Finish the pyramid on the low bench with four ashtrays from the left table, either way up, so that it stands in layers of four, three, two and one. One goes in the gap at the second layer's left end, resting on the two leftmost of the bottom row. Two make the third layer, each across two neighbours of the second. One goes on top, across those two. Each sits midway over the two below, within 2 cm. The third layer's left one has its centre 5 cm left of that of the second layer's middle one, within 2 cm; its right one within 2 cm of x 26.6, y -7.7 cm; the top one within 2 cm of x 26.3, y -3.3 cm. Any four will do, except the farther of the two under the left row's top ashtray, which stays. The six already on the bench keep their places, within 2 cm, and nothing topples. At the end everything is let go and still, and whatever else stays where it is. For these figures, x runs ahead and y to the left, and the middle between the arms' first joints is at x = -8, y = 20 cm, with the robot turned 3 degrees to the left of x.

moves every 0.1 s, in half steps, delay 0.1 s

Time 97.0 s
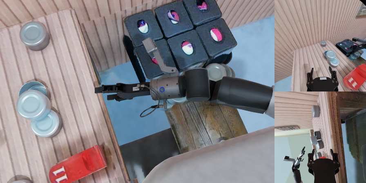C578 R476699291406534496534594494070e612654268 L405671249501557582600503497070e472646151

R375476492507462500500e367482581
R392474491510464500500e377468573
R412474498511470498500e394460559
R437478500511478495500e420464542
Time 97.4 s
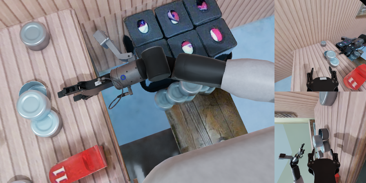C578 R452696288410534473534594506070e586652284 L405671249501557582600503497070e472646151

R462484503508488496500e451474525
R484494501504496498500e480488511
hold
hold
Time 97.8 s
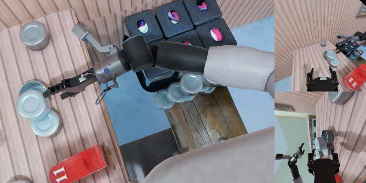C578 R444693288414538465535593514070e575647290 L405671249501557582600503497070e472646151

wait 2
R491508496
R481514492500504500500
R477516487
R482518483499504502500
